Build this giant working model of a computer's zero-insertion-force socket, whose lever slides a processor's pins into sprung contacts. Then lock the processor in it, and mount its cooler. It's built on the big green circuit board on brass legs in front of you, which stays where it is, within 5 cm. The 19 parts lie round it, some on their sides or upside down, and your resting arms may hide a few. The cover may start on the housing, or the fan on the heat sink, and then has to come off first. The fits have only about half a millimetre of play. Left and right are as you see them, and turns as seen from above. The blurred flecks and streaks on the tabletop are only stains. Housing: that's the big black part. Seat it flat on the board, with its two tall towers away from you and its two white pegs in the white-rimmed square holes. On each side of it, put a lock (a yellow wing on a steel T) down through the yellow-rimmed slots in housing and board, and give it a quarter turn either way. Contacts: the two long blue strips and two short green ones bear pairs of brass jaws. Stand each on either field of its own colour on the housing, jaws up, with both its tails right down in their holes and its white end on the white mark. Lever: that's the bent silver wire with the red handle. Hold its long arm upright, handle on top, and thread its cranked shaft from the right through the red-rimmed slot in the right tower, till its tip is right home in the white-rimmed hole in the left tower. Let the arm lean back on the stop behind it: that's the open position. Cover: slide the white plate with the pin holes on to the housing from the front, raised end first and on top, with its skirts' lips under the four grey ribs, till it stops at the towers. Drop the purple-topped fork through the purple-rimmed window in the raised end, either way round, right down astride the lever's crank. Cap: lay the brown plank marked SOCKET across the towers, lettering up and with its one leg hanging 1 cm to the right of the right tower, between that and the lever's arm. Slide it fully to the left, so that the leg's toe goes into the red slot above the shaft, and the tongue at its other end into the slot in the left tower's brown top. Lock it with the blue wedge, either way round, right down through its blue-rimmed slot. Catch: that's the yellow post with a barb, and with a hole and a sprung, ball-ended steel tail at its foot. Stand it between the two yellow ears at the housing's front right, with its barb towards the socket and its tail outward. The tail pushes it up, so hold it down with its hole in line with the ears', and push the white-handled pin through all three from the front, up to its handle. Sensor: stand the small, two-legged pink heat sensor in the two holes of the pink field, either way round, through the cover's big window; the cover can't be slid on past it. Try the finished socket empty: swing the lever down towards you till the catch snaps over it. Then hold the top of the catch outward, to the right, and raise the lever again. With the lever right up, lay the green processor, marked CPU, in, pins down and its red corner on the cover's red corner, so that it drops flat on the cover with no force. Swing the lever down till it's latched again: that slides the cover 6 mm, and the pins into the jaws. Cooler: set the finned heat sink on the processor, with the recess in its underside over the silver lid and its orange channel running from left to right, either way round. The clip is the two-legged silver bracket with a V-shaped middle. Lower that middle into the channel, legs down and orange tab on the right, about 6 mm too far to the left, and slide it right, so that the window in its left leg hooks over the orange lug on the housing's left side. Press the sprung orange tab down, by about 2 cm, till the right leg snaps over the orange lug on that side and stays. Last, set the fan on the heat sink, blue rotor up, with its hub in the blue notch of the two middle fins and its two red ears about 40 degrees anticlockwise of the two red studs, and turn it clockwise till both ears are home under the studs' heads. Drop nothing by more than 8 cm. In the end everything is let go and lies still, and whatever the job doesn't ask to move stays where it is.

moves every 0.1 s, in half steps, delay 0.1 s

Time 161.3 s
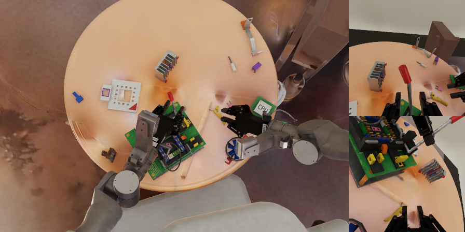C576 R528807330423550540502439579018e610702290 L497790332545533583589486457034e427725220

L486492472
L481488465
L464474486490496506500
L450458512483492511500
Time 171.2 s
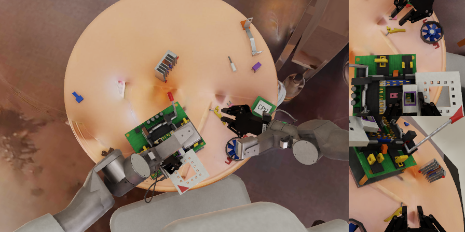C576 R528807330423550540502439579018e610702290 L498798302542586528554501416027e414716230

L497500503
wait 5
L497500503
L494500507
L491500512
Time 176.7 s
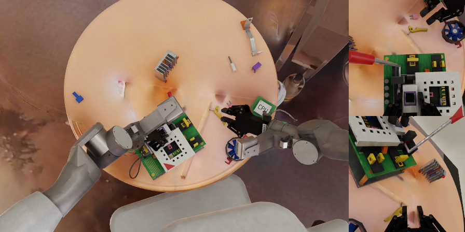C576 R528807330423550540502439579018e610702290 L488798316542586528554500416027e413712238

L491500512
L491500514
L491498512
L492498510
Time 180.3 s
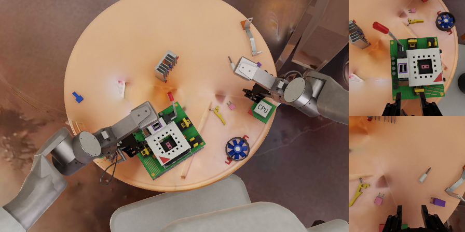C576 R549812354466587535552486584035e611694295 L473784308544586526550501413032e400701228

R531496562472534490500e463514520 L454562439498506502500
R526496557475534492500 L472580459498504500500
R519498543481526494500 L486570472
R513496536488516497500 L489550483
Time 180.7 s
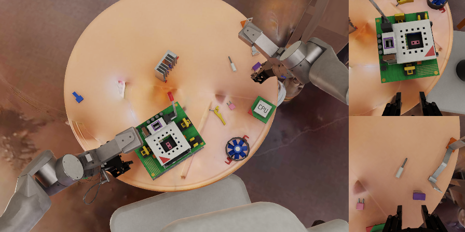C576 R556812364480596522570498571035e605696299 L465796298545586524545501411032e396699221

R506496520494508499500 L499524494
R504496511 L500510498
R499498504
hold
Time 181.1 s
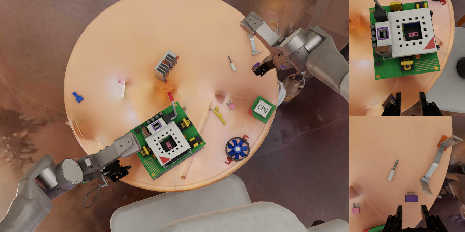C576 R557812367483597519574500568035e601696301 L464801296544587523545500411032e397700221

hold
hold
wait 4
R498504502
R498510502
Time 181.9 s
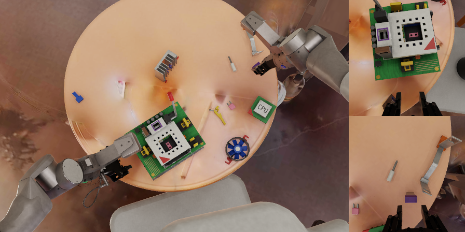C576 R557812367483597519574500567035e601696301 L464801296545586523545500411032e398700221

R498510502
R500512502
R500514502502500500500
R500514500
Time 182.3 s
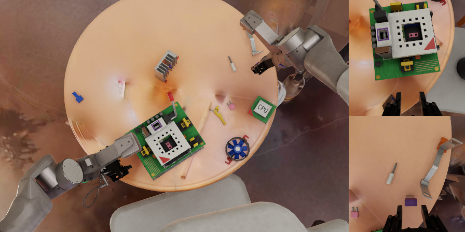C576 R556813368482596519574500567035e599697302 L464801296545586523545500411032e398700221

R500514498
R500514500
R500514498
R501516496
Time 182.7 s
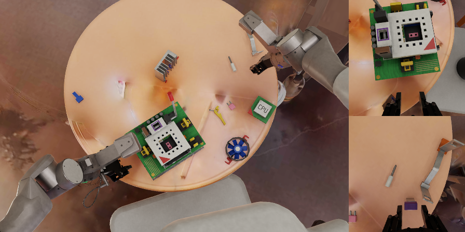C576 R556815369482596520575500567035e597699302 L464801296545586523545500411032e398700221

R500516498
R500514498
R503510497
R503508497
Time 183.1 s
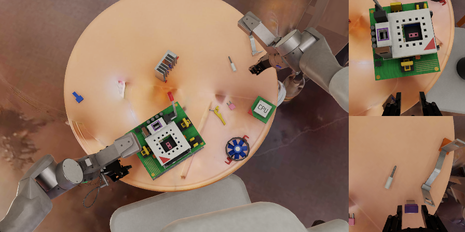C576 R555817369482596520575500567035e595700302 L464801296545586523545500411032e398700221

R503506497
R501504496
R503504497
R503504497
R503504497
R503504497
R503504497
R501502496
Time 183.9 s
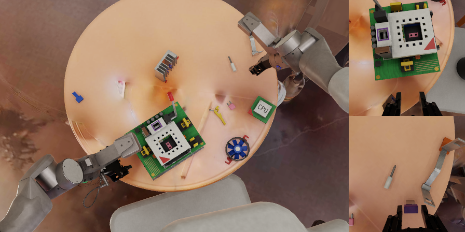C576 R556818369482596520574500567035e595700302 L464801296545586523545500411032e398700221

hold
R500500498500502500477
R500502500500502500477
R500500500500500500485
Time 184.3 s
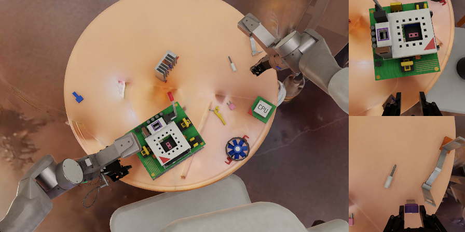C576 R556818369482596520574500567027e595700302 L464801296545586523545500411032e398700221

R500500500500500500487
R500500498498500500487
R500500498498500500487
hold
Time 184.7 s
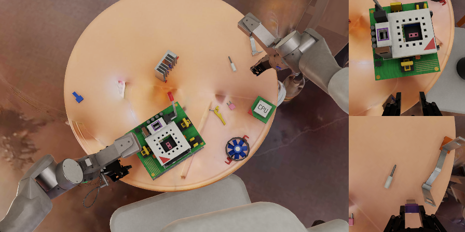C576 R556818369482596520575500567026e595700302 L464801296545586523545500411032e398700221

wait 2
R500494500 L507500495503496497500
R500488500 L514500491506492493500
R502482502 L521502480507486487500
R503476505 L524502477510482484500
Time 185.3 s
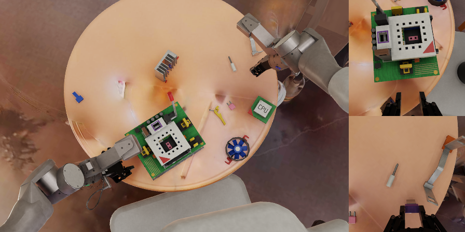C576 R555817368482597518574501567026e595700302 L466801296547584528549502413032e398701219

R501466506 L524504473508482483500
R498460508 L527504471508482483500
R490442508503502503490 L524504477509482486500
R482428506 L522504474507484487500
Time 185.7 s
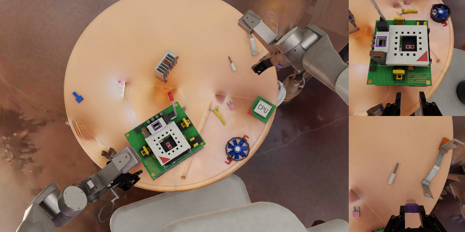C576 R555811368483597518574500567026e600696302 L471801292552575541560502420032e399702212

R470400508505502505490 L516504481504488491500
R463380508507502506490 L511502486501492494500
R461370508507500506490 L505500495
R461370508505500505490e533474489 L502500498
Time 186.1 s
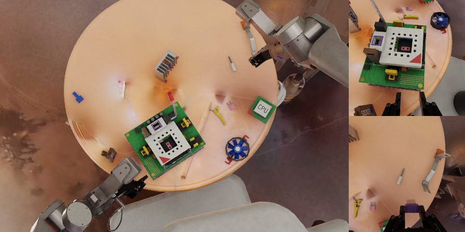C576 R550792367482596520575500566026e608690301 L474802289553571547566500425032e400703208

R461372508505502505490e524480491
R459372507507502506490
R451380501507502506490
R440380503508502508490
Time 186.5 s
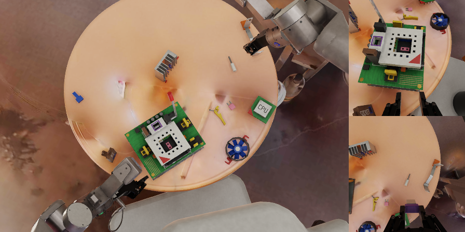C576 R543768367480595523576500565026e612686300 L474801289553571547566500425032e400704208

R410420490508504508490
R385456483508506510490
R370486459504504511490e446522529
R377494452504506509490e443520528
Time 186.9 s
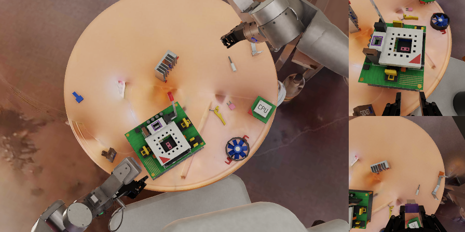C576 R525755365476593528579501561026e606688303 L474801289553571547566500425032e400704208

R386496442503506505490
R388496432499506504490
R398500416496504501490
R406500406494504499490
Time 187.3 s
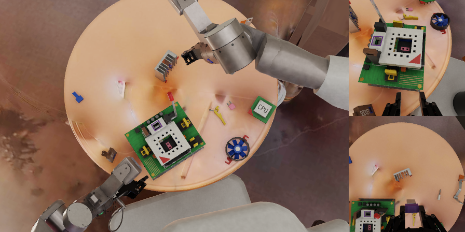C576 R503754353476592531583503556026e594693307 L474801289553571547566500425032e400704208

R418506396493502496490
R428512392491500494490e431500517
R451552407491500494490e446500511
R470582432495498493490
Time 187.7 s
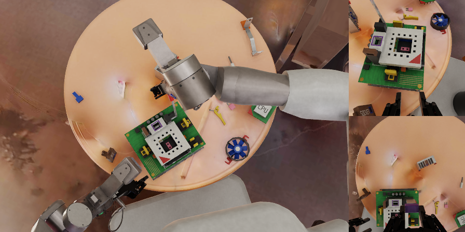C576 R487758333480594526584503554026e580698309 L474801289553571547566500425032e400704208

R485608446496498491490
R487618446493498492490
R493600456495500495490e470522485
R498582465495500495490e475514490
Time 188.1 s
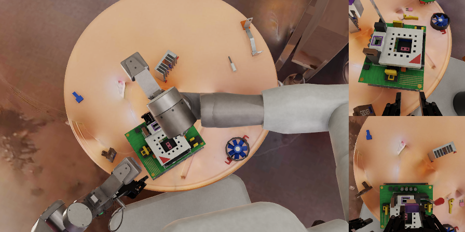C576 R483778322483596523583501555026e573703306 L474801289553571547566500425032e400704208

R499550487
R500532498
R502520500
R500514498
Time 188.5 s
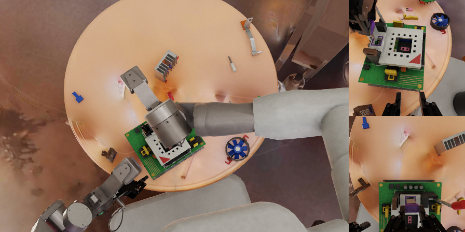C576 R483788319485596522583500556026e570705305 L474801289553571547566500425032e400704208

R500506500e494492507
Re496492507
R501498506
R499498504
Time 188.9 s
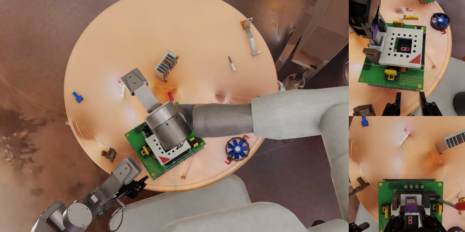C576 R483789319485597521583500556026e570705305 L474801289553571547566500425032e400704208

hold
hold
R499498504
R499498504
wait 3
R500500502
R502504502
R500506502
R500506500
R500506498
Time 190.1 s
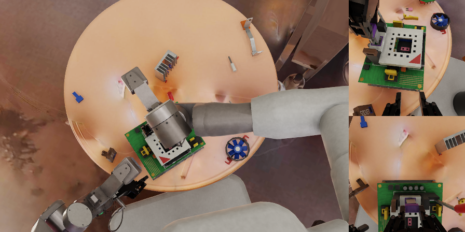C576 R483790320485597522583500555026e569704306 L474801289553571547566500425032e400704208

R500508498e494490509
R500508498e494488511
R502504502
R500508500
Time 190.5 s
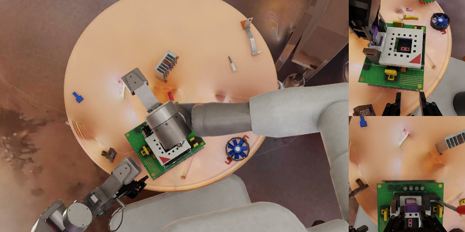C576 R483791319485597522583500555026e569703307 L474801289553571547566500425032e400704208

R500512500
R500514502
R500514502
R500514502
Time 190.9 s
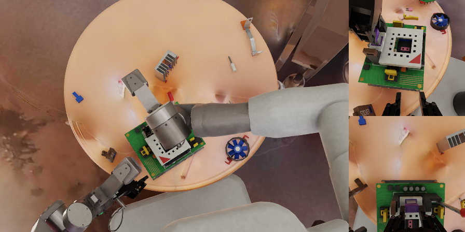C576 R483793319485597521583500555026e568703306 L474801289553571547566500425032e400704208

R500512502
R500512502e491494504
R500512502e491494504
R500508502
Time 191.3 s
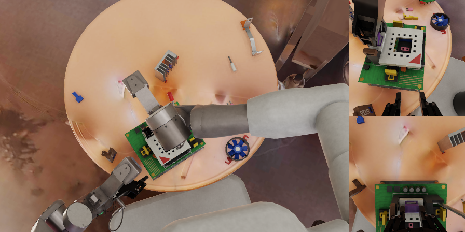C576 R483796319485597521583500555026e567704306 L474801289553571547566500425032e400704208

R500506502
hold
R500500500
hold
R500498500
hold
R500498500500500500514
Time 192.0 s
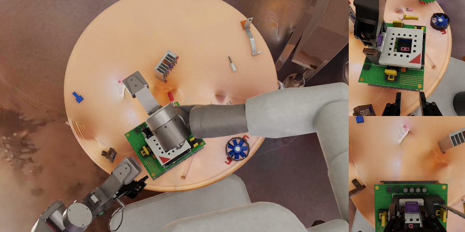C576 R483797319485597521583500555026e567703307 L474801289553571547566500425032e400704208

R500498500500500500506
hold
hold
hold
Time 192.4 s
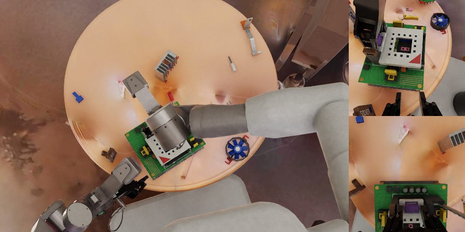C576 R483797319486597521583500555032e567703307 L474801289553571547566500425032e400704208

hold
R502494498 L500500500500500500510
R503488497 L500500500500500500510
R503484497 L500500500500500500506
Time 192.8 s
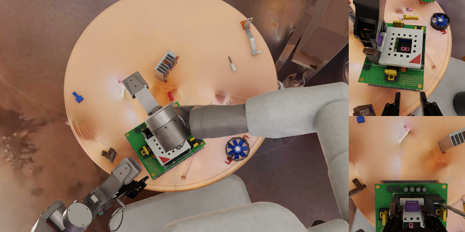C576 R483796319485597521583500556032e567703307 L474801289553571547566500425037e400704208

R502480498
R504482499 L493500503500510510500
R504484499 L486500507497520522500
R531492501503484505500 L480496518495530534500
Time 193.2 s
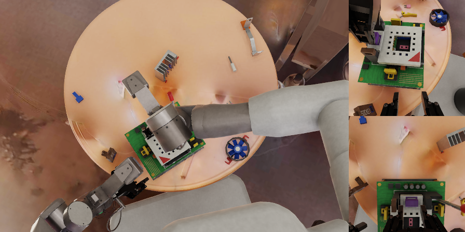C576 R484792318485597521583500556032e570702308 L473802289551574544563503422041e399703209

R554498506506470510500 L474494523493536539500
R596504509510454510500 L476490527495538542500
R613502508511442515500 L474490527495540542500
R627510510512442513500 L476492527493540541500
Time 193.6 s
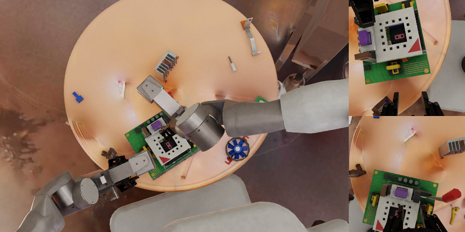C576 R494791319470593521565504576032e585696309 L468802292536589527538513408041e398701220

R629518510513442513500 L473492529494538544500
R605546507510454510500 L473494529494540544500
R587574507507468506500e539500474 L472496525492540543500
R556568504503478503500e514518481 L470496526492540543500
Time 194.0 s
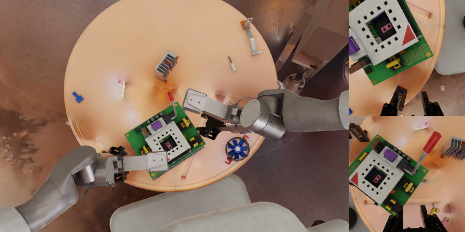C576 R514796320453587514530501595032e605685305 L462802295513598514505514401041e401699236

R546556498500488500500 L470496526494540544500
R520528500 L470496524495536542500
R511514496 L472496523494532538500
R501504494 L480496518496524528500e530486548
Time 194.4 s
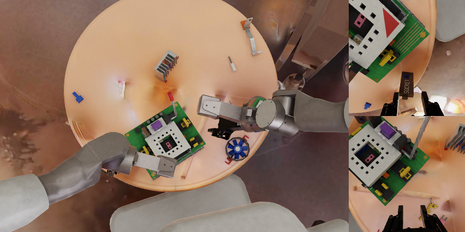C576 R521804321451586511523500597032e607687303 L457801299486599509475505403041e407694253

R501504496 L482496515498518520500e522490531
R501504496 L491500504498508510500
R501504496 L495498505
R503504497 L495500503
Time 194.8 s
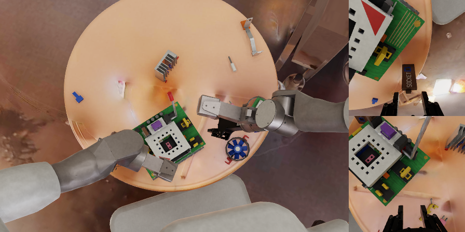C576 R520804321451586511523500597032e607688303 L455801301476597509465500406041e411692260

R503504497 L496500501
R503502497
R503502497
R503502497
R503502497
R503502497
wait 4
L498506502
L498510502
L498510500
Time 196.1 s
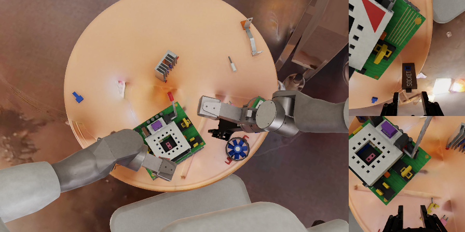C576 R521805321451587511522500597032e607688303 L453801302475596509466500406041e411692260

L500512498500502498500
L500514500
L498512498
L498512500
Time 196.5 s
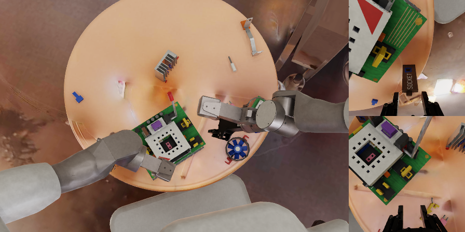C576 R521805321451587511522500597032e607688303 L453803302476597510465501406041e412693259

L498514500
L500512500
L500512500
L500514500
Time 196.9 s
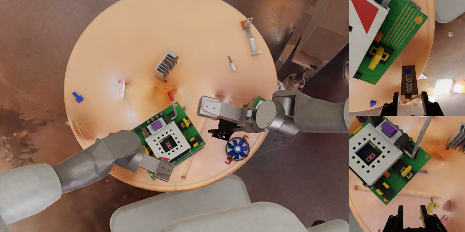C576 R521805321451587511522500597032e607688303 L452805302476597510465501406041e412694259

L500510500
L500510500
L502514500
L502512498
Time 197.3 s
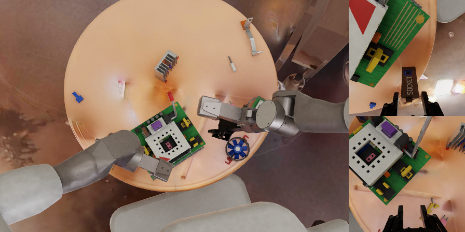C576 R521805321451587511522500597032e607688303 L452808302476597510465501406041e413695259

L502512498
L500512500
L500510500
L502510500
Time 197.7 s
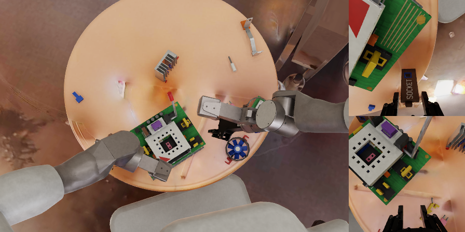C576 R521805321451587511522500597032e607688303 L451810302476596510465501406041e413696258

L502512500
L502510500
L502508498
L504504499
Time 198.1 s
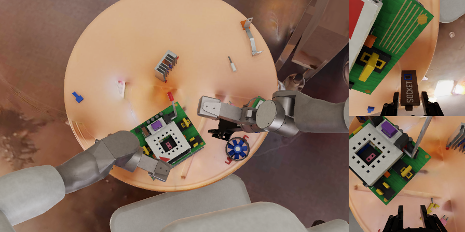C576 R521805321451587511522500597032e607688303 L451811303476596510465501406041e414697258

L502504498
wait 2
L504500499
L504500499
hold
L502502500500500500477
L502502500500500500477
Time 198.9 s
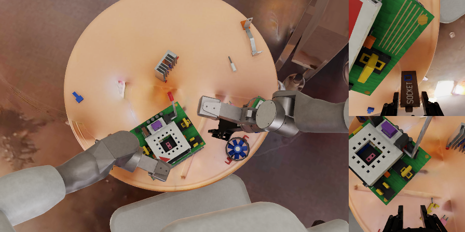C576 R521805321451587511522500597032e607688303 L451812302476597510465501406037e414698258

L502502498500500500485
L502502498500500500487
L502502498500500498487
L502502498498502498487
L502496500
